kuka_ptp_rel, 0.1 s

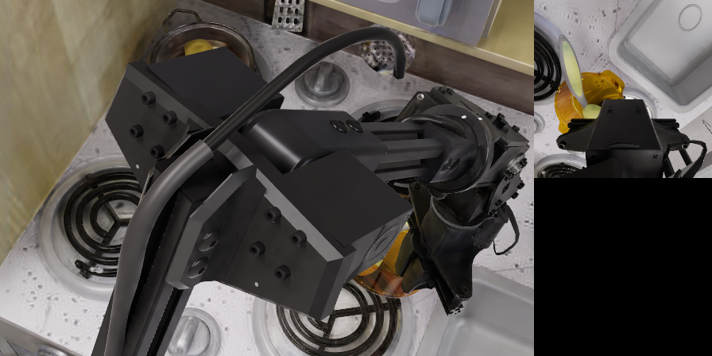R joints -22 27 16 4 55 25, 288 -116 59, -14 8 -99, -76 -65 5, 4. Camera -5 -123 660, 46 22 -86, 42 -91 0

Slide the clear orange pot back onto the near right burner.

PTP_REL {A1 -0.07, A2 -2.66, A3 4.39, A4 0.51, A5 -4.79, A6 -0.46}
GRIP(0.0)
